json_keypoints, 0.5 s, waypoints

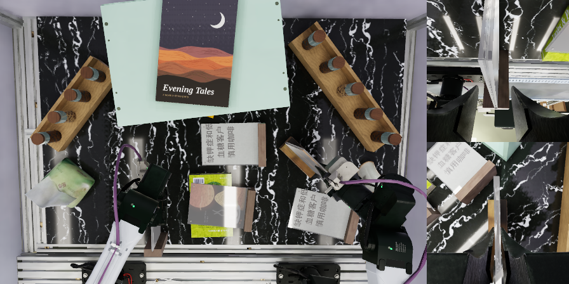R 377 -269 197, 54 55 -63, 71 -70 0, 7. L 207 167 119, -29 1 -96, 1 -100 -2, 43. Camera 516 4 1006, -10 -1 -100, 1 -100 1
{"right": {"points": [312.0, -335.3, 272.7, 367.3, -259.3, 196.9, 386.6, -278.2, 196.8]}, "left": {"points": [242.7, 165.7, 234.0, 207.5, 135.9, 118.9, 207.1, 198.7, 119.9]}}

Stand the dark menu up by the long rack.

{"right": {"points": [308.2, -335.3, 253.7, 349.6, -246.9, 177.4, 393.7, -290.0, 176.2]}, "left": {"points": [237.4, 166.4, 225.5, 205.6, 147.2, 109.8, 204.9, 185.6, 109.9]}}
